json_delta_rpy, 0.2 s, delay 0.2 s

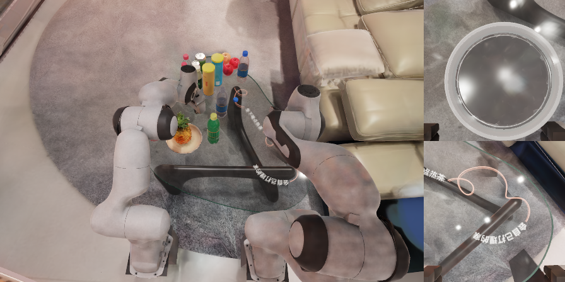R 362 -298 309, 0 0 -100, -64 -77 0, 78. L 699 131 59, -2 1 -100, -69 -72 0, 77. Camera -181 -21 1175, 51 2 -86, 4 -100 0

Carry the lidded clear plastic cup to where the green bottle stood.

{"left": {"position": {"x": 0.4, "y": 0.1, "z": 18.2}, "rotation": {"roll": 0.1, "pitch": -0.1, "yaw": -0.1}, "grip": 1.00}}
